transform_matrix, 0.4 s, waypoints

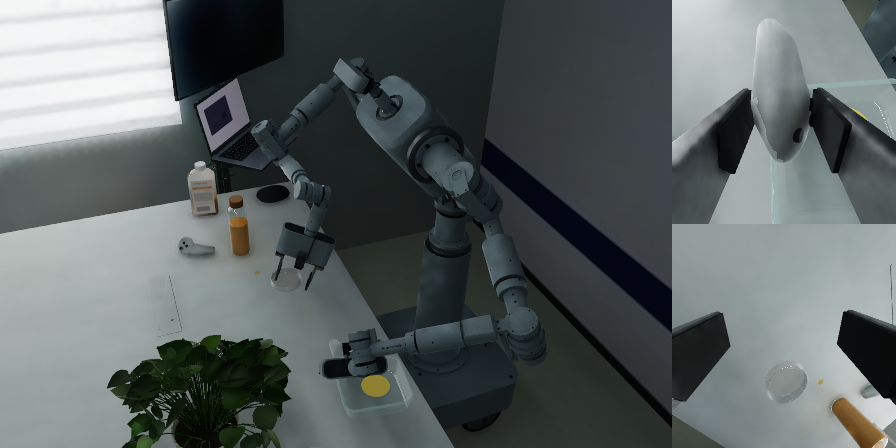R 538 78 154, 33 -5 -94, 85 -41 32, 88. L 496 409 108, -10 -71 -70, -98 18 -4, 46. Base. Head 0 60. Camera 914 1520 1373, -28 -78 -56, -94 34 0
right matrix: 0.404 0.853 0.329 0.538 0.910 -0.412 -0.049 0.078 0.093 0.319 -0.943 0.154; gripper: 0.088
left matrix: -0.154 -0.983 -0.095 0.496 -0.685 0.176 -0.707 0.409 0.712 -0.044 -0.700 0.108; gripper: 0.046
base: 0.000 0.000 0.000
head: 0.000 1.045

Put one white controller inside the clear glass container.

right matrix: 0.393 0.859 0.327 0.537 0.915 -0.402 -0.043 0.080 0.094 0.316 -0.944 0.154
left matrix: -0.095 -0.991 -0.096 0.467 -0.731 0.135 -0.669 0.466 0.676 0.006 -0.737 0.098; gripper: 0.001
base: 0.000 0.000 0.014
head: 0.000 1.043
